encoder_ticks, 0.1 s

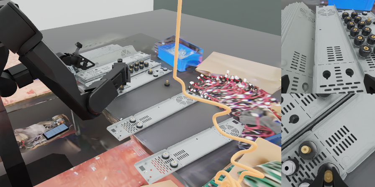R joints -30 12 33 -74 -28 30 61, 490 -30 55, 31 48 -82, 84 -54 0, 10. L joints -5 -4 2 105 4 1 -32, 437 238 112, 93 3 -38, 4 -100 1, 99. Camera -131 -1038 687, 52 69 -50, 80 -60 -1
1708,2188,2420,1205,1734,2391,2737,10,1992,2004,2073,3244,2098,2059,1683,99

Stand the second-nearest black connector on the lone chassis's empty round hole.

1714,2189,2423,1209,1739,2392,2727,0,1989,2004,2073,3243,2098,2059,1687,99
